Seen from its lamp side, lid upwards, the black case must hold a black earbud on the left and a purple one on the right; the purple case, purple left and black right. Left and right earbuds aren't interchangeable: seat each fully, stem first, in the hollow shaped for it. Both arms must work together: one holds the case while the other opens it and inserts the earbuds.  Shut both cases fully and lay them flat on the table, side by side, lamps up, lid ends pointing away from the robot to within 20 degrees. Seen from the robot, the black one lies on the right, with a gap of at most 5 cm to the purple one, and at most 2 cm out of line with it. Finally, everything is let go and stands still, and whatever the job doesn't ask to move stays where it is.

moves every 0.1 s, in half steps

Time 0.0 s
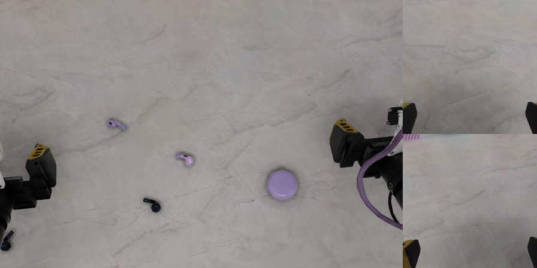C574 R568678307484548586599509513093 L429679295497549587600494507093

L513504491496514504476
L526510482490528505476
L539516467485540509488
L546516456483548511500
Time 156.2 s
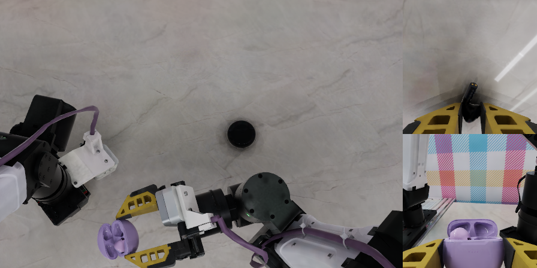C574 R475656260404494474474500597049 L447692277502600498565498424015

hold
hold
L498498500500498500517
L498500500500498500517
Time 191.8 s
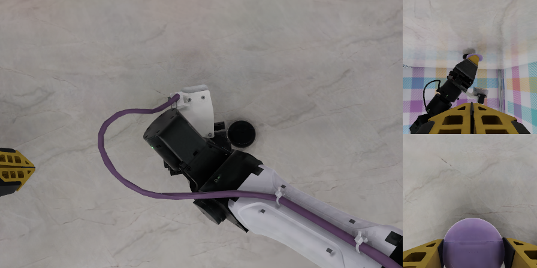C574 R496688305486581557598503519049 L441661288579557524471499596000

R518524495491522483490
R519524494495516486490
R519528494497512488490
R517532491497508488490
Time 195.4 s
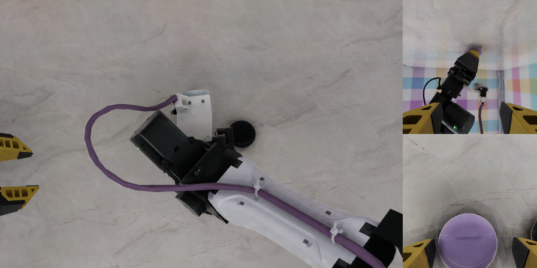C574 R499691303500585553599493511067 L441661287579557524471500596049

R501404488 L500496502
R497398490505500506500 L500496502
R495404484507500509500 L500496502
R500422478507500507500 L500496502
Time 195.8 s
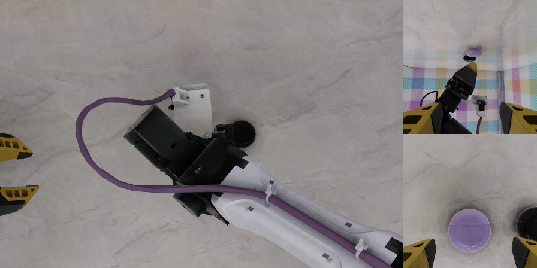C574 R499682301499585553599494511067 L441661287579557524471500596049

R504434474506500504500 L500496502
R506442476506500504500 L500496502
R508446481506502504500 L500496502
R509450483506502504500 L500496502
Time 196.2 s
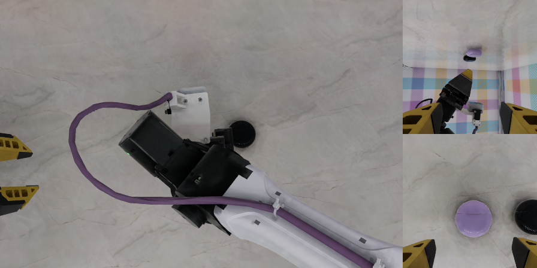C574 R498677298498585553599495511067 L441661287579557524471500596049

R511454483506502502500 L500496502
R511456483506500502500 L500496502
R511456483506500502500
R511460487506500502500
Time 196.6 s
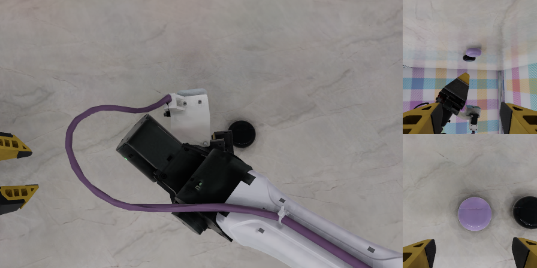C574 R497675297497584554599496512067 L441661287579557524471500596049

R513466489
R513472491
R515474493
R513474493
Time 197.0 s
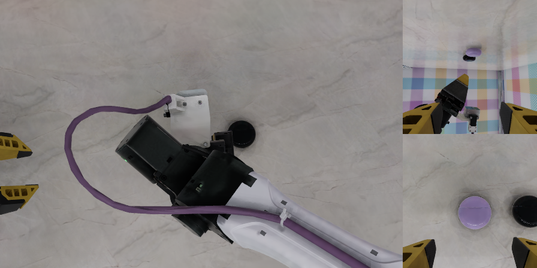C574 R497674296497584554599496512067 L441661287579557524471500596049

R513474493
R510476495
R506486497
R504500496
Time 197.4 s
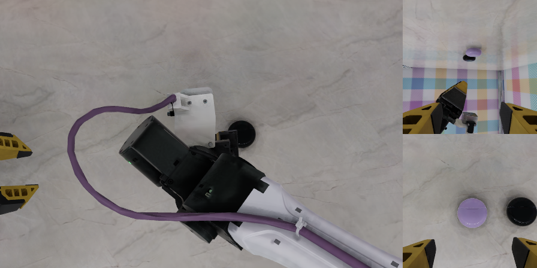C574 R498670296496583556599497511067 L441661287579557524471500596049

R504508498
R502508498
hold
hold
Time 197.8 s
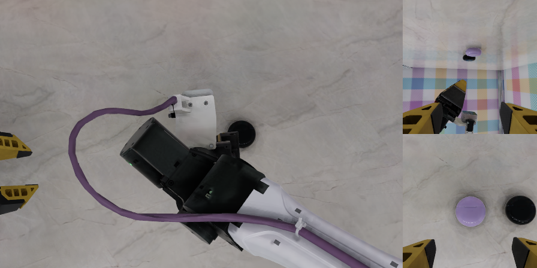C574 R499670295497583556599497511067 L441661287579557524471500596049

hold
hold
hold
hold
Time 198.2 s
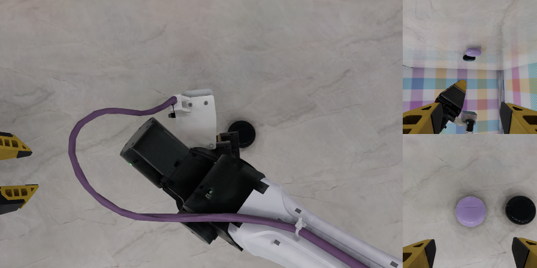C574 R499670295497583556599497511067 L441661287579557524471500596049

hold
hold
hold
hold
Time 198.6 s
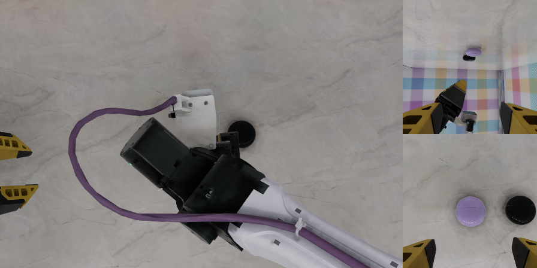C574 R499670295497583556599497511067 L441661287579557524471500596049

hold
hold
hold
hold
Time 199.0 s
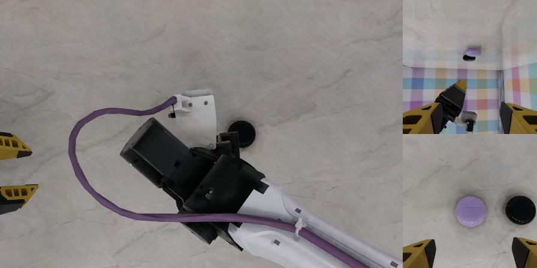C574 R499670295497583556599497511067 L441661287579557524471500596049

done
